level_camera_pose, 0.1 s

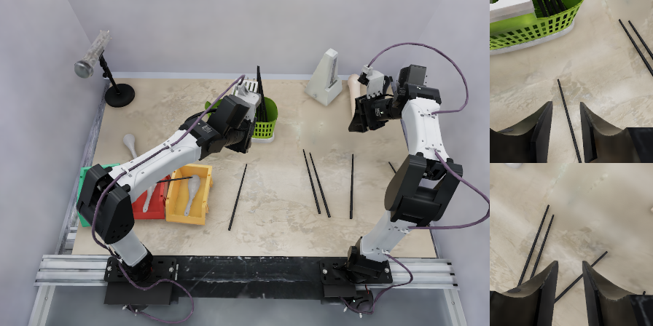R 337 787 548, -47 76 45, 83 21 51, 28. L 1 783 488, 39 71 58, 88 -11 -46, 28. Camera 975, 0 88 47, 100 0 0
R584697387453576545583521551028 L500696372539571558588489454028

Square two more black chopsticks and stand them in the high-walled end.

R594704385465585540587513548029 L500700369535576555590487459028
